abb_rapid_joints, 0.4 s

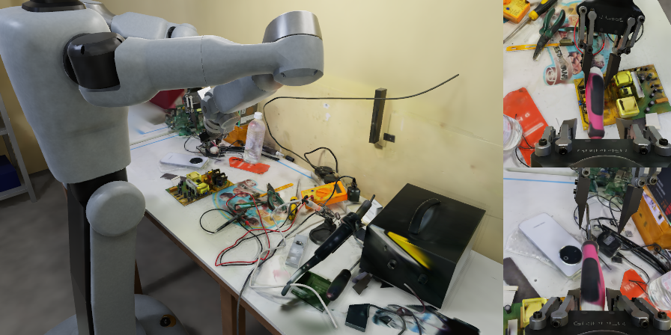R joints -149 -51 81 121 70 -18 10, 381 39 136, 29 63 -72, 96 -19 21, 30. L joints -20 -30 68 -106 -35 28 61, 396 108 180, -8 -48 -88, -98 18 0, 49. Camera -217 -922 684, 54 68 -49, 78 -62 0
T_ROB_R: MoveAbsJ [-149.5,-50.8,81.2,121.3,69.7,-17.8,10.0], vmax, fine, tool0;
T_ROB_R: g_MoveTo 29.8;
T_ROB_L: MoveAbsJ [-20.3,-30.0,68.1,-105.7,-34.8,27.9,61.5], vmax, fine, tool0;
T_ROB_L: g_MoveTo 49.1;

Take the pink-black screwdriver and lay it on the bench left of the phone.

T_ROB_R: g_MoveTo 0.0;
T_ROB_L: MoveAbsJ [-17.1,-32.8,69.0,-104.7,-34.8,27.8,57.4], vmax, fine, tool0;
T_ROB_L: g_MoveTo 48.9;
